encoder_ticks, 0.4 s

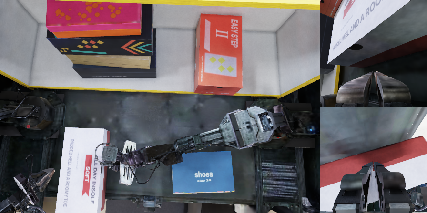R joints 17 35 -9 1 20 24, -195 140 62, -22 65 -73, -95 2 30, 0. L joints -94 20 28 33 94 -89, -219 368 80, 62 -61 -49, -61 1 -79, 0. Camera -147 -29 989, 20 1 -98, 4 -100 0
2241,2443,1948,2061,2270,2326,0,979,2275,2365,2428,3122,1033,0

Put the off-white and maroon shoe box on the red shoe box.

2243,2433,1944,2064,2272,2322,0,979,2282,2368,2429,3126,1028,0
